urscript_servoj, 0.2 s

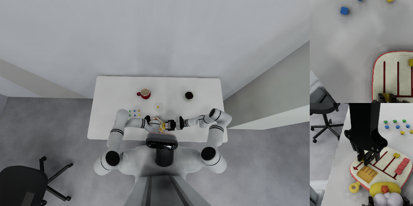R joints 56 89 -32 67 58 39 -172, 235 -86 26, 3 70 -71, 100 -4 0, 52. L joints -68 -116 159 81 124 70 33, 199 17 32, 0 -3 -100, 73 -68 2, 13. Camera 46 22 1264, 30 -1 -95, -3 -100 0
servoj([0.9844, 1.5503, -0.5620, 1.1647, 1.0116, 0.6852, -3.0068]) # right
rq_move(41) # right
servoj([-1.1896, -2.0185, 2.7796, 1.4207, 2.1712, 1.2234, 0.5837]) # left
rq_move(204) # left

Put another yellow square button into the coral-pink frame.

rq_move(64) # right
servoj([-1.2153, -2.0420, 2.7531, 1.3542, 2.1457, 1.2187, 0.6243]) # left
rq_move(255) # left
